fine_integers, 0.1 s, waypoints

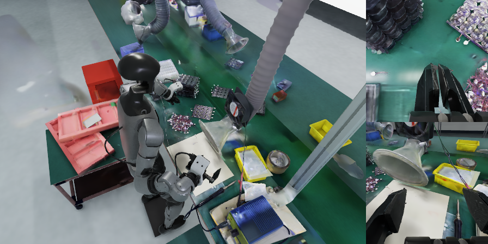R 171 -278 162, 89 39 -25, 39 -92 -3, 80. L 259 209 44, 63 2 -78, 1 -100 -1, 6. Camera -109 -632 892, 28 60 -74, 90 -43 0
17121,-27848,16245,-22488,-4356,-17295,7980,25866,20892,4421,-29477,-44,-10392,582

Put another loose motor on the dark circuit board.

17120,-27840,16258,-22483,-4363,-17299,7980,31689,16093,4015,-30235,3908,-10336,0
